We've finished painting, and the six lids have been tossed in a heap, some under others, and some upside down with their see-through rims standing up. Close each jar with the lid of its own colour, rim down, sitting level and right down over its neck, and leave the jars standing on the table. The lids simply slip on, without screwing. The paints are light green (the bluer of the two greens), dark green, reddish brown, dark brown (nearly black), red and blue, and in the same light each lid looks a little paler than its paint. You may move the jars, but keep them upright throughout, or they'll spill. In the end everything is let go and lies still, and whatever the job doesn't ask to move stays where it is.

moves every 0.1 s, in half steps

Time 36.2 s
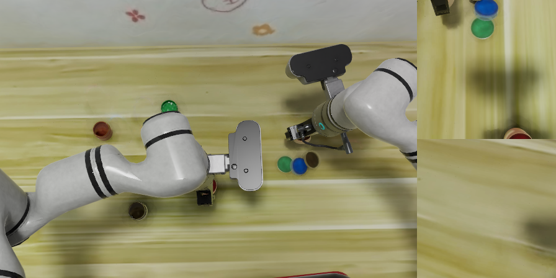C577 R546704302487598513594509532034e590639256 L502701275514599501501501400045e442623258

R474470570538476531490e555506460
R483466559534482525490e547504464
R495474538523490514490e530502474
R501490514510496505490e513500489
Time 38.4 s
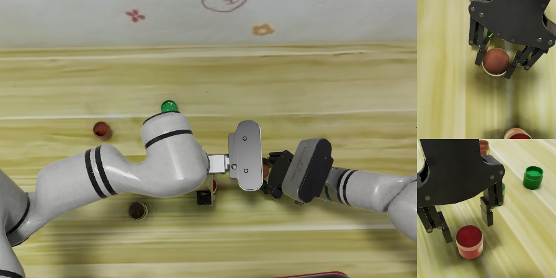C577 R525708282442578525541500591034e604647219 L502701275513599501501501400045e442623258

R491496491e499502490
hold
hold
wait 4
R500510502
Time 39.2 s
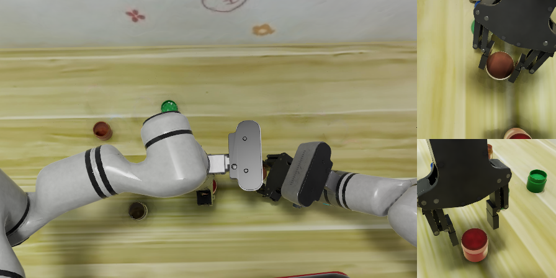C577 R524707282441577526540500591034e604647218 L502701275513599501501501400045e442623258

R500520502
R502524498
R500520498
R500518500
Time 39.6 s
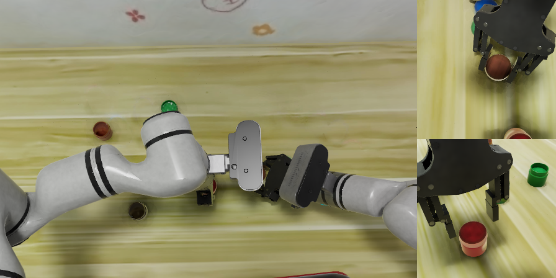C577 R524711282441577526540500591034e603647217 L502701275513599501501501400045e442623258

R500510500
R500508498
R500510498
R500508498500500500514
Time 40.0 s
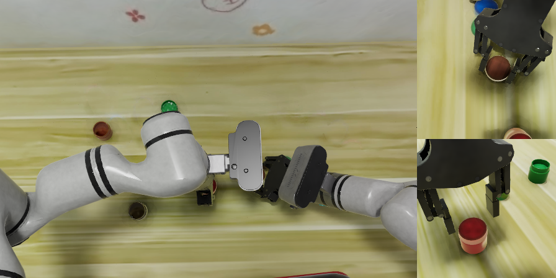C577 R524713282441577526540500591035e603648217 L502701275513599501501501400045e442623258

R500502500500500500513
R500502500500500500509
hold
hold
